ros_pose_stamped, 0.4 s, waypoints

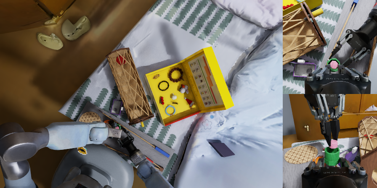R 385 17 100, 39 86 -34, 91 -41 0, 41. L 388 22 152, 6 -17 -98, -94 -35 0, 20. Camera 570 -40 1460, 5 3 -100, 49 -87 0
right_pose: {position: {x: 0.3855, y: 0.0168, z: 0.0996}, orientation: {x: -0.687, y: -0.443, z: -0.483, w: 0.313}}
right_gripper: {position: 0.0406}
left_pose: {position: {x: 0.3882, y: 0.0217, z: 0.1520}, orientation: {x: 0.818, y: -0.568, z: 0.073, w: 0.054}}
left_gripper: {position: 0.0201}

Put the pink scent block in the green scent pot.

right_pose: {position: {x: 0.3855, y: 0.0168, z: 0.0998}, orientation: {x: -0.687, y: -0.443, z: -0.483, w: 0.313}}
right_gripper: {position: 0.0000}
left_pose: {position: {x: 0.3887, y: 0.0238, z: 0.1267}, orientation: {x: 0.818, y: -0.569, z: 0.071, w: 0.052}}
left_gripper: {position: 0.0000}
